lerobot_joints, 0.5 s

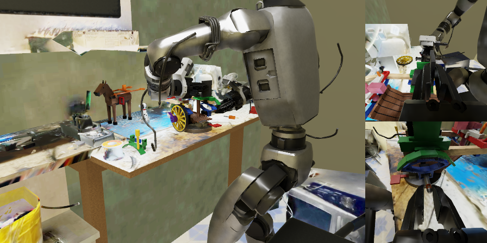R joints -11 -50 42 -6 30 -12 28, 203 -51 46, 34 86 -37, 93 -37 0, 13. L joints -65 63 -96 8 -72 -40 -55, 203 16 136, -22 -97 -8, -98 22 2, 6. Camera -363 749 302, 64 -71 -29, -74 -67 0
{"right_j1.pos": -10.8, "right_j2.pos": -50.4, "right_j3.pos": 41.6, "right_j4.pos": -5.6, "right_j5.pos": 29.5, "right_j6.pos": -12.4, "right_j7.pos": 27.7, "right_grip.pos": 15, "left_j1.pos": -64.9, "left_j2.pos": 62.8, "left_j3.pos": -96.0, "left_j4.pos": 8.0, "left_j5.pos": -72.5, "left_j6.pos": -40.2, "left_j7.pos": -54.9, "left_grip.pos": 7}

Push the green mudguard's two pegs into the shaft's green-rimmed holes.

{"right_j1.pos": -10.8, "right_j2.pos": -50.4, "right_j3.pos": 41.6, "right_j4.pos": -5.6, "right_j5.pos": 29.5, "right_j6.pos": -12.6, "right_j7.pos": 27.7, "right_grip.pos": 15, "left_j1.pos": -64.9, "left_j2.pos": 62.7, "left_j3.pos": -96.0, "left_j4.pos": 8.2, "left_j5.pos": -72.5, "left_j6.pos": -40.2, "left_j7.pos": -55.0, "left_grip.pos": 21}
